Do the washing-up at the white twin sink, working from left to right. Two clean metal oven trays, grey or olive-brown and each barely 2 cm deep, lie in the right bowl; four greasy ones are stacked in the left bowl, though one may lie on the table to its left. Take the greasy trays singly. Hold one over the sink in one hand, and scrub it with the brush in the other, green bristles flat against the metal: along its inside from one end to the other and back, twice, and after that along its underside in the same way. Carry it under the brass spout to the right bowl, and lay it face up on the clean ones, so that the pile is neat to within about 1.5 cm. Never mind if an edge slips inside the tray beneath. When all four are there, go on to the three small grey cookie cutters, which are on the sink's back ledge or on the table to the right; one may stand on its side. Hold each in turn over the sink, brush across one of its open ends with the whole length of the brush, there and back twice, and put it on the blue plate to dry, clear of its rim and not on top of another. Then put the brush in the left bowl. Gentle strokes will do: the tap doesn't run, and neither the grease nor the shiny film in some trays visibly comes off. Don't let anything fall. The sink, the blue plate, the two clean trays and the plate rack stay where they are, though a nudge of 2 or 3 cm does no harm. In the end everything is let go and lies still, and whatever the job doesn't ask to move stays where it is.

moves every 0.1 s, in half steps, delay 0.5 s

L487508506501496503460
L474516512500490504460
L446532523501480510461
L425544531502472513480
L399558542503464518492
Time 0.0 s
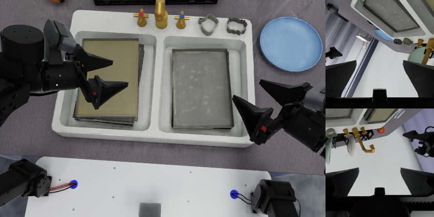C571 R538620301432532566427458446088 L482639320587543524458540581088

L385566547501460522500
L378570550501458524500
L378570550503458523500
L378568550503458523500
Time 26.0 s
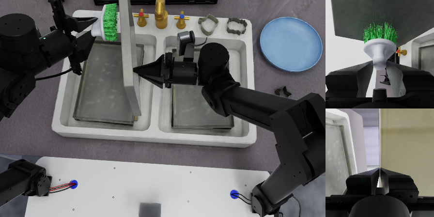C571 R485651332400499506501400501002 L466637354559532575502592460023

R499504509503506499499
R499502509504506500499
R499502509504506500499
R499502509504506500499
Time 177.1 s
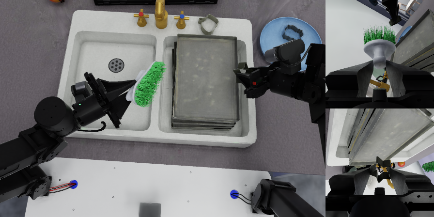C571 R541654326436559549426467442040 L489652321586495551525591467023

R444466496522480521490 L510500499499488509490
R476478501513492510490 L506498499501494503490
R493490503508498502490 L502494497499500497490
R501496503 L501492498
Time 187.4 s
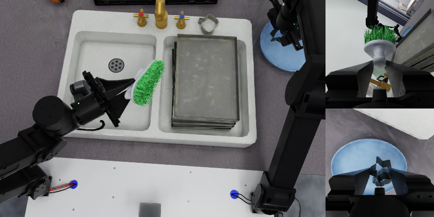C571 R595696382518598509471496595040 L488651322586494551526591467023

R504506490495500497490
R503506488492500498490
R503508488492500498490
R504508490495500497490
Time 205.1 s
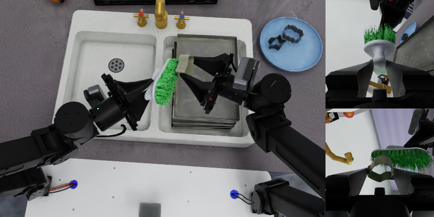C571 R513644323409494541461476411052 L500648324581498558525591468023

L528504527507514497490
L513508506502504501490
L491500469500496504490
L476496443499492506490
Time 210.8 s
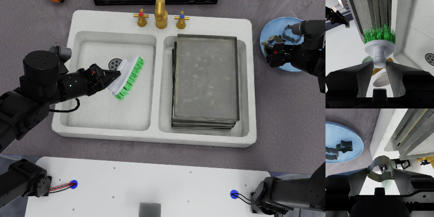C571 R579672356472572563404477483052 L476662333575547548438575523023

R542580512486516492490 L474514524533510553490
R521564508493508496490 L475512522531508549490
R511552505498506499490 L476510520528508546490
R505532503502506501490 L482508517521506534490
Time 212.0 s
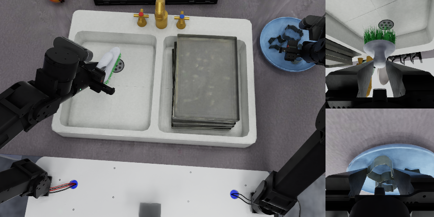C571 R607702368507590544401500514052 L464671342538565565415497553023

R492506498
R492506498
R491506499
R491506499
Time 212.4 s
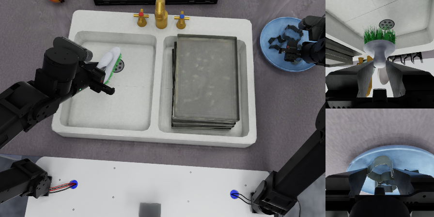C571 R606702368506590543401500513052 L464671341539565565415498553023

R494506499
R492506498
R491506499
R491506499
R492506498
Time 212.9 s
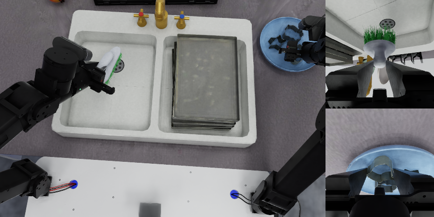C571 R606702368506590543401500513052 L464670342540565565415499553023

R494506499
R491506499
R491506499
R491506499
R494506499
R492506498
R491506499
R491506499
R492506498
R492506498
R491506499
R491504499500500504515
R492502498500500504515
R494500499500500504513
R491498499
R491490499 L500508500
R491480499 L500518500
R494460494 L500536500
R495446490 L502548501
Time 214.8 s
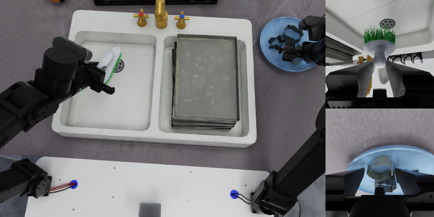C571 R606702368506590543401500513066 L464670342540565565415499553023

R499430476 L503564502
R502424462 L502570504
R507424443 L502564504
R508428434 L504554505
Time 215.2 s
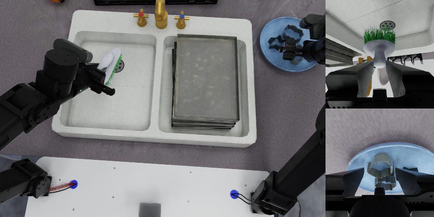C571 R606698368506590543401500513066 L464674341540565565415499553023

R506438433497496505500 L505536508
R502446440497494505500 L503526507
R494462456497494505500 L503512507
R491474469499494506500 L502508504503500499490
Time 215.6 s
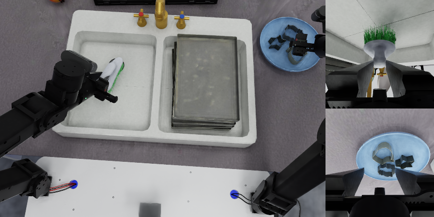C571 R608683362506589544401500514066 L464688341539566564415499553023

R494490487500498504500 L500506500
R499498497501502503500 L498506499499500502490
L499506497
L499506497
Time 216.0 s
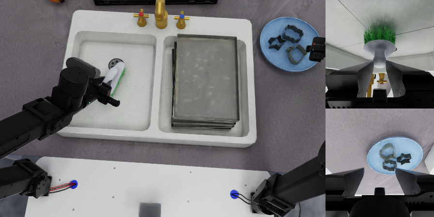C571 R611672351506590544401500513066 L464693342540565565415499553023

L499506497
L499506497
L499506497
L499506497
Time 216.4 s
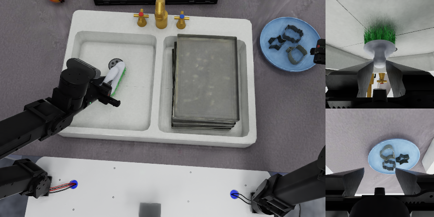C571 R611670350505590544401499512066 L465693342540564566415499553023

L498506496
L497504498
L497504498
L497504498
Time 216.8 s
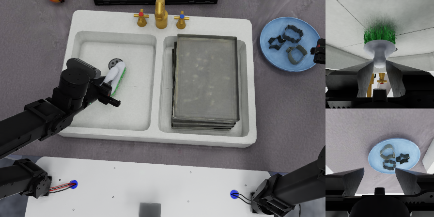C571 R611670350505590544401499513066 L465693342540564566415499553023

L498506496
L498506496
L497504498
L497504498
L498506496
L498506496
L498504496
L498504496
L497506498
L497506498
L497504498
L499504497
L498504496
L497504498
L497506498
L498502496499500502523
L499500497499500502523
L498498499499500502518
L501490503
L499480502
L499472502
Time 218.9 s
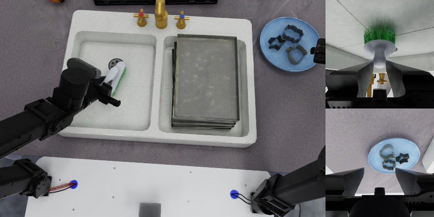C571 R610670350504590544401498513066 L465694342540564565415499553026

L487454499
L473440495
L451426489
L436422482
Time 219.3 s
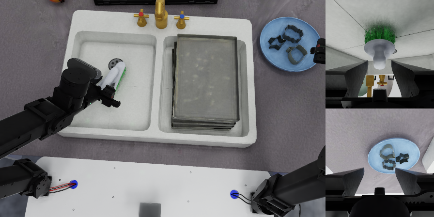C571 R610670350504590544401498513066 L464693341539566564415499553044

L421422475
L415424471
L424434470497506501500
L437442468497508501500
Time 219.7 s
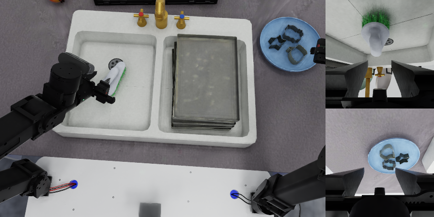C571 R610670350504590544401498513066 L459682341539564566415499552044

L460460473497510501500
L478472479499510502500
L491486492500506500500
L494492501503500499500
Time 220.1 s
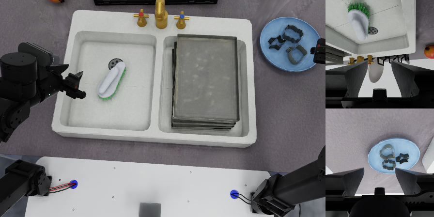C571 R610670350504590544401498513066 L443667338538564567414499550044

L498496503
L501494503
L501496503
L501496503
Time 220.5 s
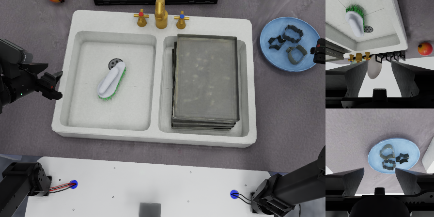C571 R610670350504590544401498513066 L437661334540565564415500553044

L501496503
L499496502
hold
hold
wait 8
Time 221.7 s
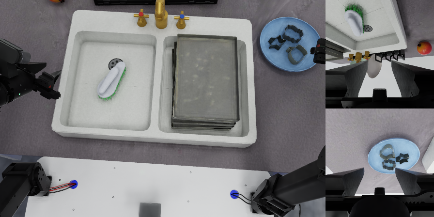C571 R610670350504590544401498513066 L436660335540565565415500553044

hold
hold
hold
hold
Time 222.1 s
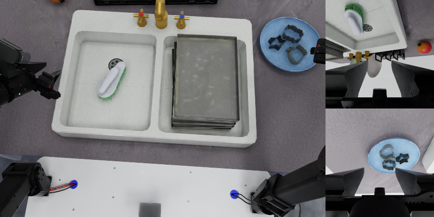C571 R610670350504590544401498513066 L437660335540564565415500553044

hold
hold
hold
hold
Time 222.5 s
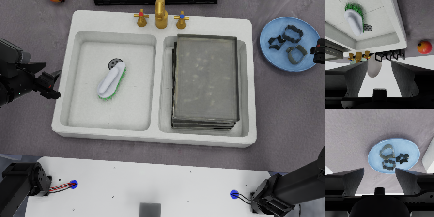C571 R610670350504590544401498513066 L437660335540564565415500553044

done
